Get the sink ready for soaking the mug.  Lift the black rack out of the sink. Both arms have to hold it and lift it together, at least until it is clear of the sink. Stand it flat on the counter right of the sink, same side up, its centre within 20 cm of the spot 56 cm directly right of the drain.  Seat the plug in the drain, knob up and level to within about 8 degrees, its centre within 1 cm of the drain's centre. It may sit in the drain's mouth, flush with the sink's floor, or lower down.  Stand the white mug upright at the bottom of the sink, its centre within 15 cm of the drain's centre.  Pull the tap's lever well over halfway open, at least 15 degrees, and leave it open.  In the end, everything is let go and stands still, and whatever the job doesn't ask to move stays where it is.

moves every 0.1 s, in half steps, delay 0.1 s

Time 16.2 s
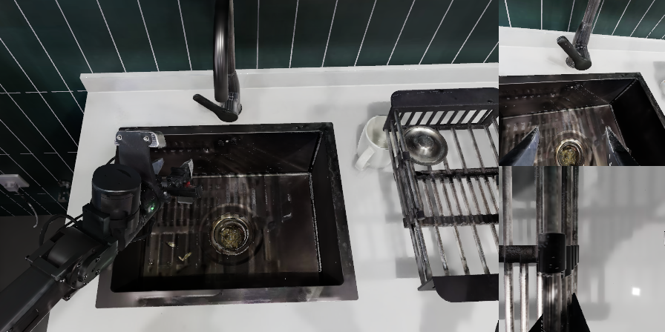C563 R619668332494593535600505505008 L469660336531548582594471482055

R568506484493498507492 L481532540495486487500
R563510484493498507492 L481532540495484487500
R562516483494498508492 L481532540495484487500
R558528480494498508492 L483530542495486487500
R556536481493498507492 L483528542496486485500
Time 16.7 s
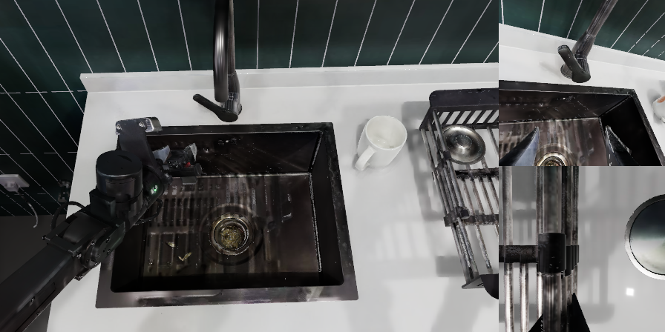C563 R638669334494593536600504505008 L469663345534543584589457486055

R546552481493498507492 L483530542494484484500
R533564482493498507492 L484530543494484484500
R518572481494500505492 L481530543493484485500
R510576485496500502492 L481530543493486485500
R503544482 L480526528493486493500
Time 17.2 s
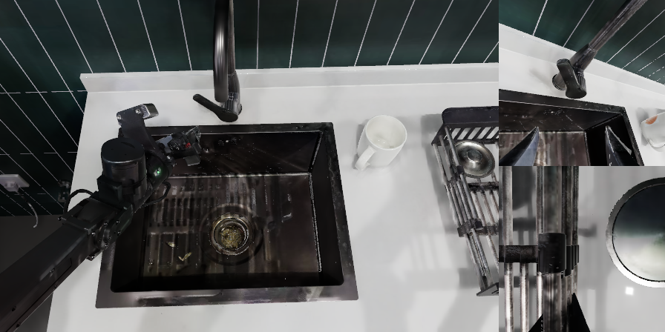C563 R647684334493594533600506506008 L470666355537537585581443489055

R502528484 L480528525495486494500
R498530482 L481528526495486494500
R496540478494500501492 L480530528495488494500
R495528479493500503492 L478526516492488497500
R498518479 L478522514493488500500
